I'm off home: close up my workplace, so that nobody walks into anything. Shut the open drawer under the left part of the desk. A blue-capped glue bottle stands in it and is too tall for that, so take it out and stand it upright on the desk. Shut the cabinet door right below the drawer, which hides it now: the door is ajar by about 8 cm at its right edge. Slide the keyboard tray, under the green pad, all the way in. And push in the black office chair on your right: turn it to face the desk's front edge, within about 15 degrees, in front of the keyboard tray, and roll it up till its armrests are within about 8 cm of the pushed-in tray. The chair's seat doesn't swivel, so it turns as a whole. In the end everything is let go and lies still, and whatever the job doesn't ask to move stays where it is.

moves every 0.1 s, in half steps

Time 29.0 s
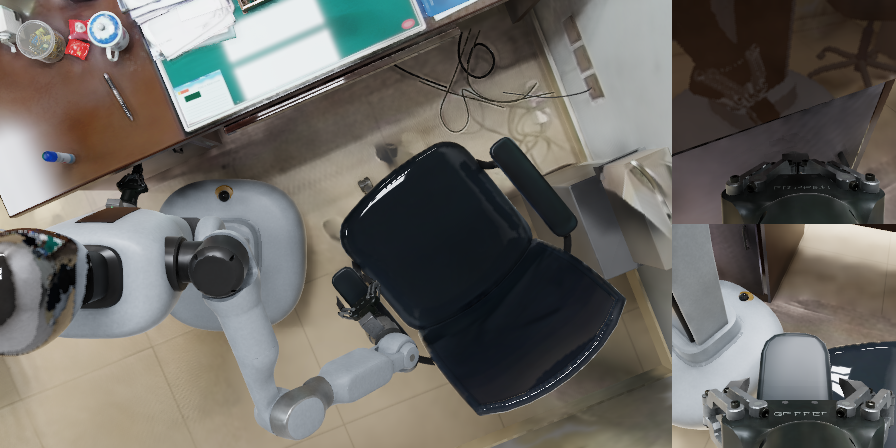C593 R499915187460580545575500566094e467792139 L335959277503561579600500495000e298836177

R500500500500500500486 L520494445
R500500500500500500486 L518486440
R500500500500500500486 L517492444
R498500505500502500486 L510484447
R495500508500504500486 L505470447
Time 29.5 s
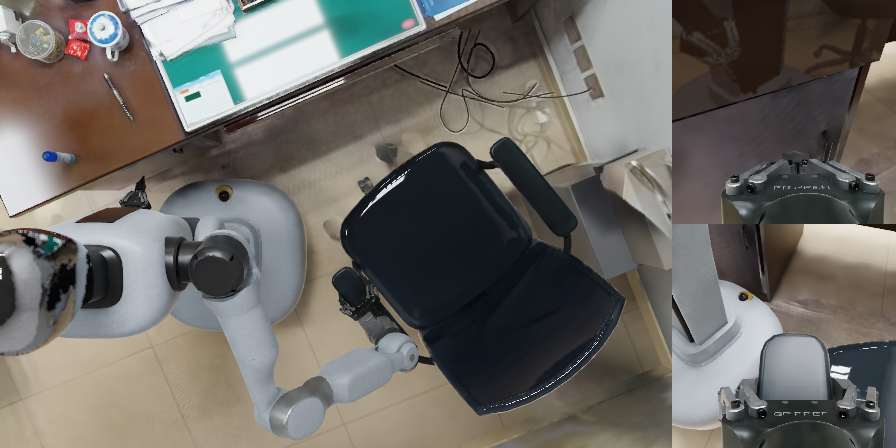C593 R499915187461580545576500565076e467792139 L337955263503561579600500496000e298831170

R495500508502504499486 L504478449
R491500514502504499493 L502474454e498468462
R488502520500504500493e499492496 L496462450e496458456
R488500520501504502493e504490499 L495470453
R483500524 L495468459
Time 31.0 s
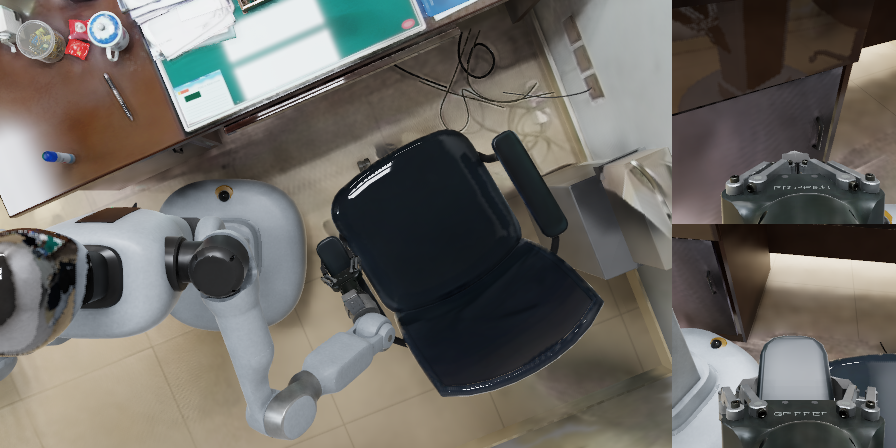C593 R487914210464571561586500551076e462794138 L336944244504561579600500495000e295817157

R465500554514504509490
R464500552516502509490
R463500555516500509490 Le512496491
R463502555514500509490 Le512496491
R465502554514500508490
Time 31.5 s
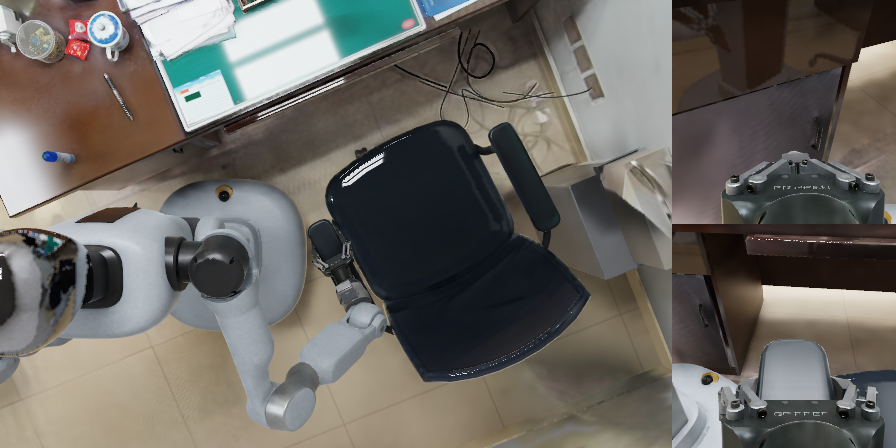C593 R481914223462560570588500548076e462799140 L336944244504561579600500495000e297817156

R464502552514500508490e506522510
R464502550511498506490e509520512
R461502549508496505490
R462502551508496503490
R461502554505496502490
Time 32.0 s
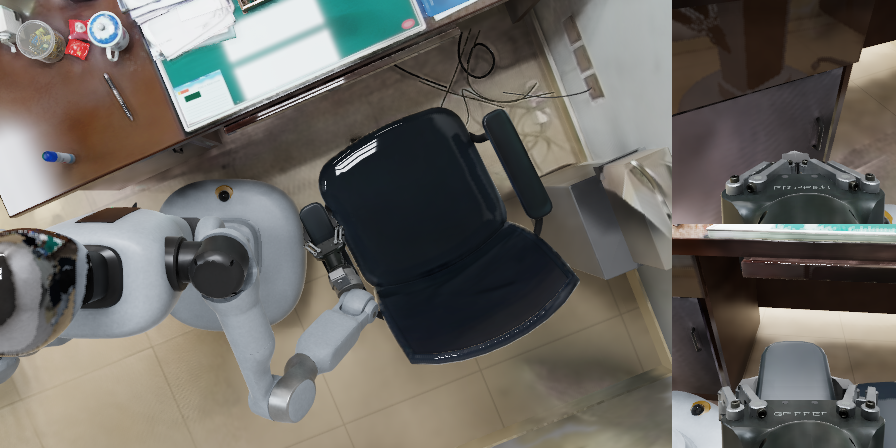C593 R474914235461553576589499546076e462804142 L335944245504561579600500495000e297817156

R460502552
R459502550e512510508
R459502550e516508509 Le510498492
R458502546501494502490 Le510498492
R458500546501492502490
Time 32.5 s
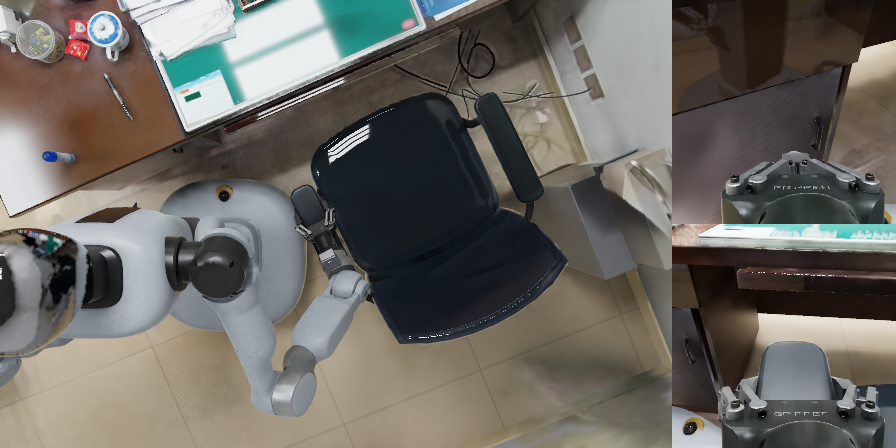C593 R469914246461552576589499546076e463807144 L336944244504561579600500495000e298817155

R457502549501492502490
R457502551501492502490e520514514
R458500548500492500490e527510513
R460500545500492500490
R460500545
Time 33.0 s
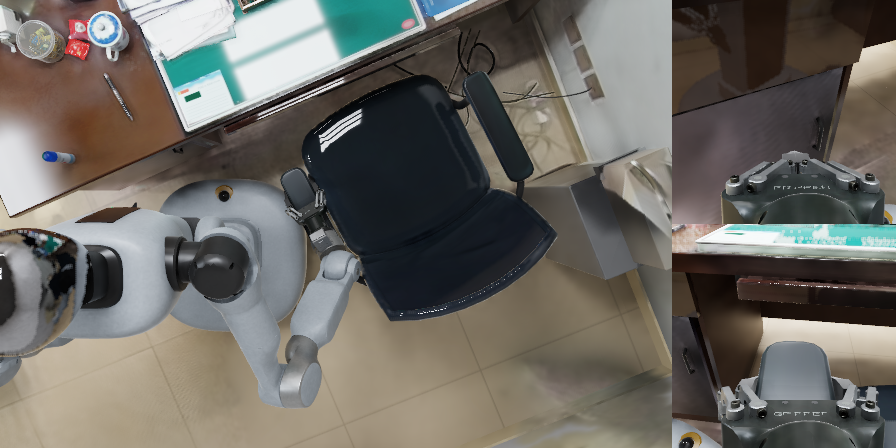C593 R462914258458552575587499549077e466810147 L335944245504561579600500495000e298817155

R461500549
R461500549e513518517
R461500549e517516517
R461500545
R462500547
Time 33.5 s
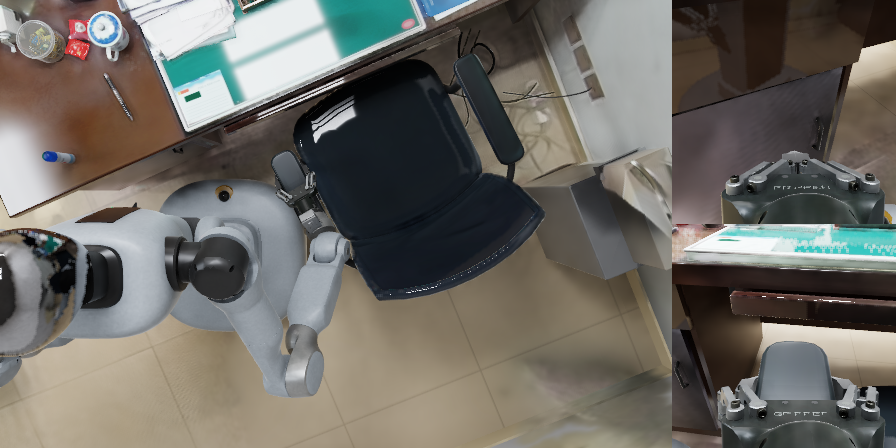C593 R454914271458552575587499549077e468816151 L336944245504561579600500495000e298817155

R460500547
R463500544
R467500536e512516519
R472500528e515512516
R482500515
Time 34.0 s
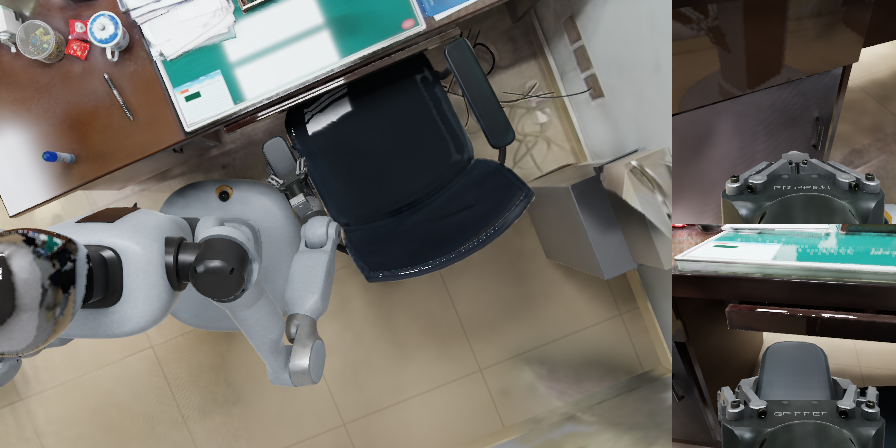C593 R448914280457551574587499550077e469820155 L336944244504561579600500495000e298817155

R485500512
R486500514
R485500516
R484500515
R485500510
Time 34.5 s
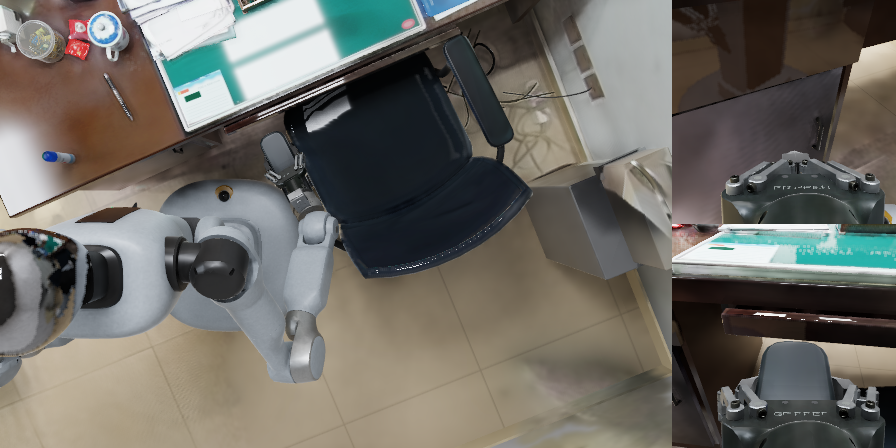C593 R447914284458551575587500549077e469822156 L336944244504561579600500495000e298817155

R485500510e512502508
R483500511e514504509
R483500511
R485500506
R486500503
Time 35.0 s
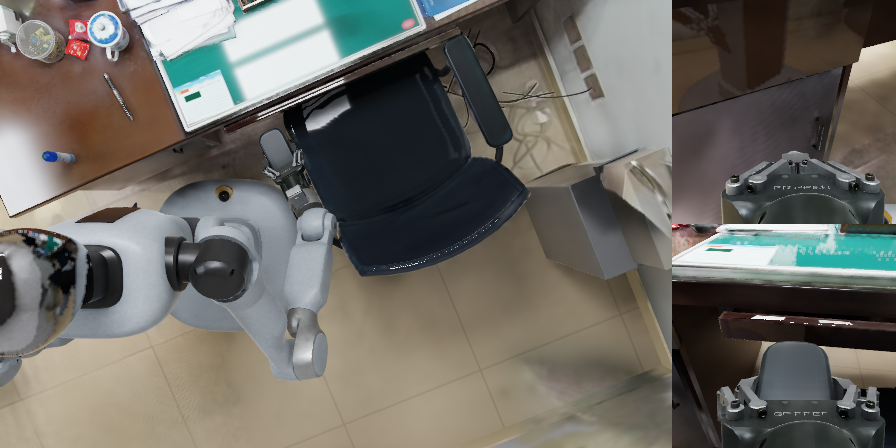C593 R446914286458551575587500549077e470823157 L336944244504561579600500495000e298817155

R487500501
R487500501
R487500501
R487500501
R487500501
R487500501
R487500501
R489500500500496500525
R489500500500496500525
R491500499501498502519
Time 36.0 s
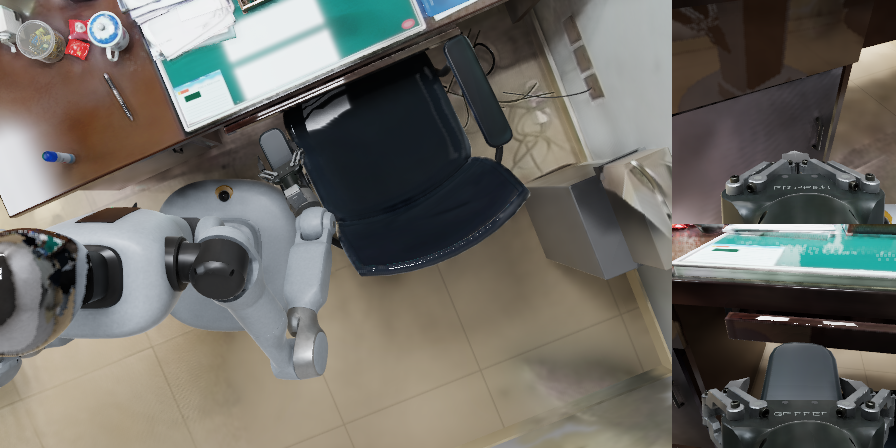C593 R444914285456551574586500551098e470822157 L336944244504561579600500495000e298817155

R503500501500500500505
hold
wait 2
R505466496495510498500
R505434492492518497500
R498410490492518497500
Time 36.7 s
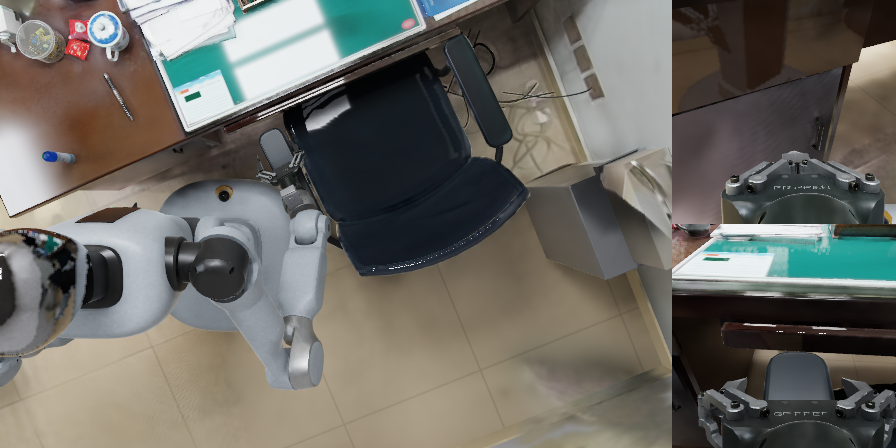C593 R446909285462555575589500545101e468819154 L336944244504561579600500495000e298817155

R501410491492518497500
R502408493492518497500e491440461
R501410491492518497500e497440465
R496442495497508497500
R494476500
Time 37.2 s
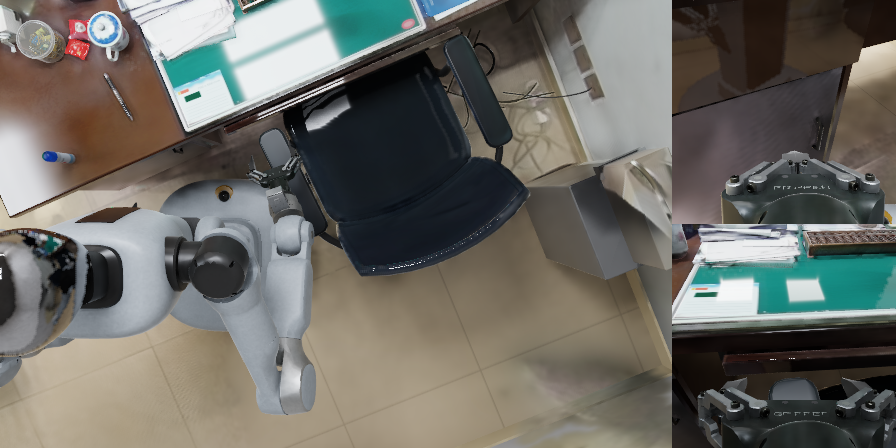C593 R446890282475561575595500532101e465806144 L336944244504561579600500495000e298817155

hold
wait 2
L500500500500502500540
L500500500500502500540
L499500498500500500540
L500500500500500500540
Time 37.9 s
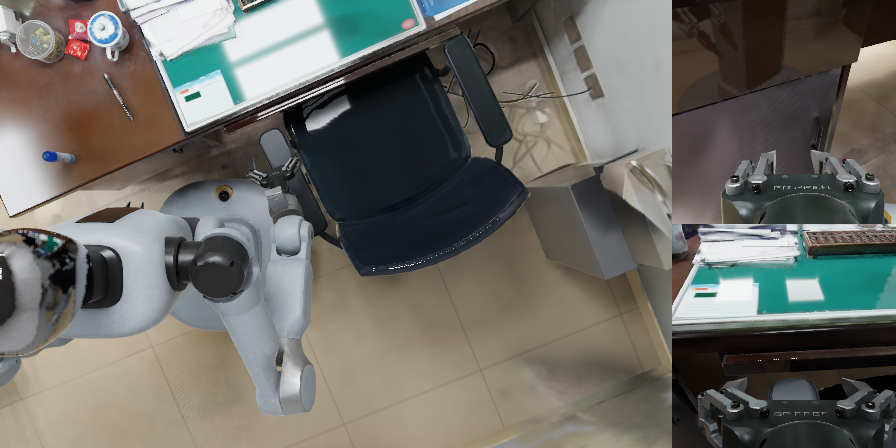C593 R446889282475562575595500531101e465806144 L336944244504561579600500495039e298817155

L500500500500500500540
L500500500500500500540
L500500500500500500534
L500500500500500500521
L500500500500500500510
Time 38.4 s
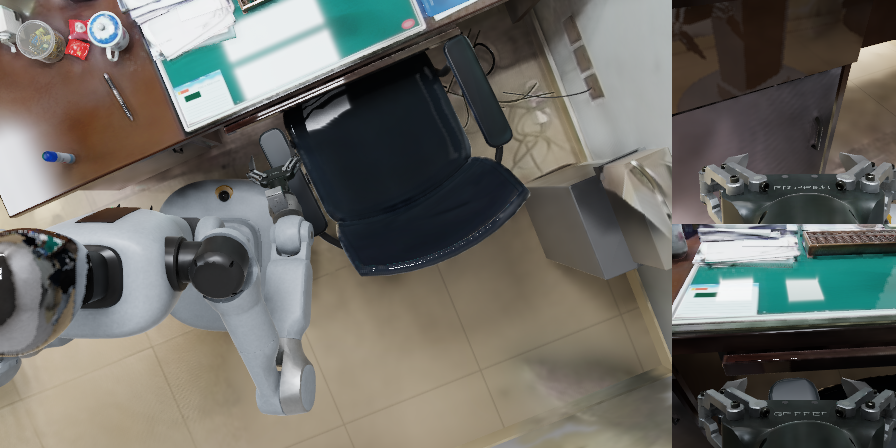C593 R446889282475562575595500531101e465806144 L336944244504561579600500495100e298817155

hold
hold
hold
hold
hold
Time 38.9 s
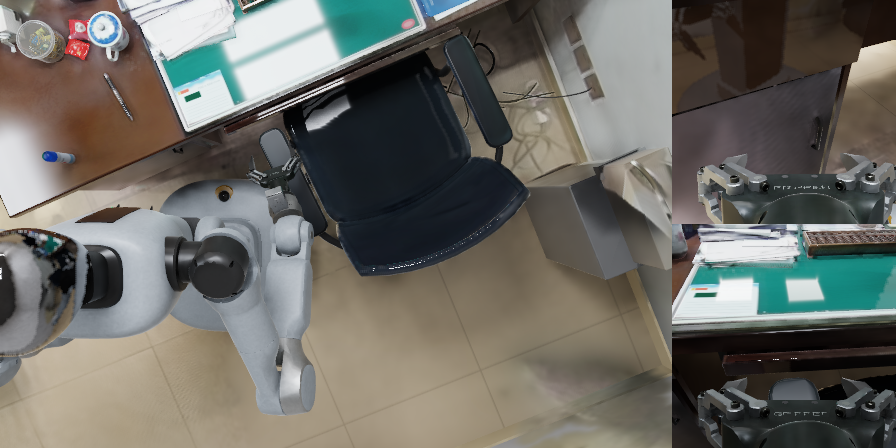C593 R446889282475562575595500531101e465806144 L336944244504561579600500495101e298817155

hold
hold
hold
hold
hold
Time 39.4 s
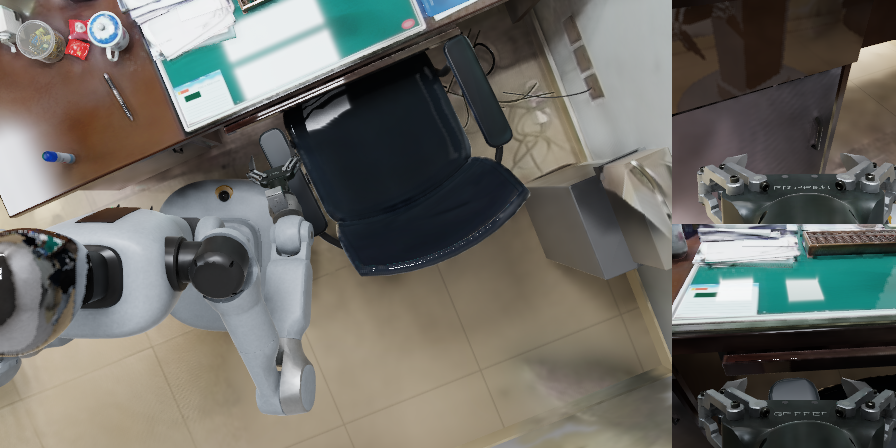C593 R446889282475562575595500531101e465806144 L336944244504561579600500495101e298817155

hold
hold
hold
hold
hold
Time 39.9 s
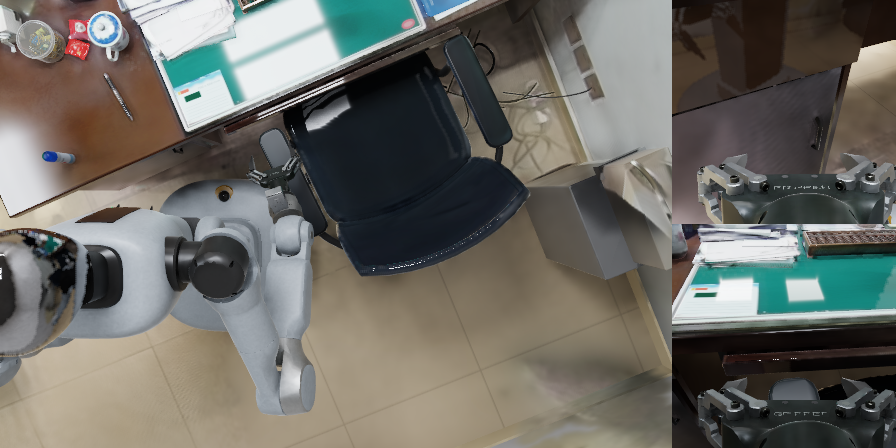C593 R446889282475562575595500531101e465806144 L336944244504561579600500495101e298817155

done
